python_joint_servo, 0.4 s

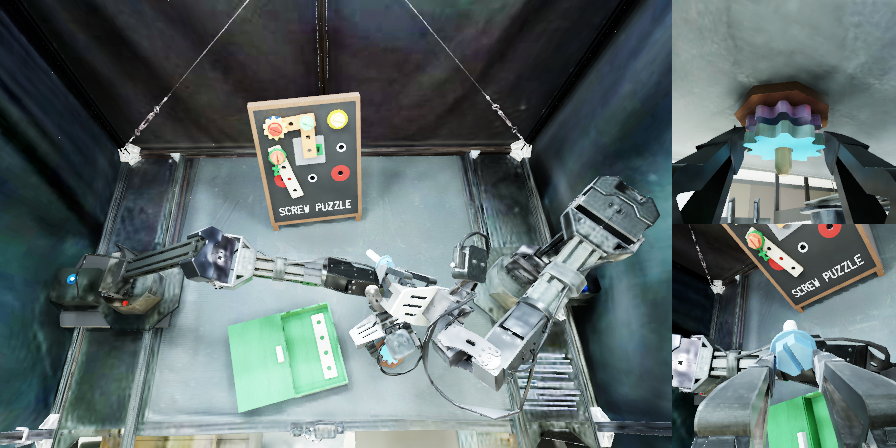R joints 43 -2 0 -63 103 141, -73 -111 357, 77 45 -46, 6 -76 -65, 23. L joints -4 53 -40 -33 61 71, -155 -151 25, -51 -25 -82, 43 -90 1, 51. Camera -286 -20 962, 44 -1 -90, -1 -100 0
right.servo_j([0.743, -0.041, -0.006, -1.099, 1.792, 2.462])
right.gripper.move(0.023)
left.servo_j([-0.077, 0.932, -0.698, -0.582, 1.065, 1.239])
left.gripper.move(0.051)

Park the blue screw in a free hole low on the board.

right.gripper.move(0.000)
left.servo_j([-0.078, 0.936, -0.703, -0.585, 1.062, 1.239])
left.gripper.move(0.011)
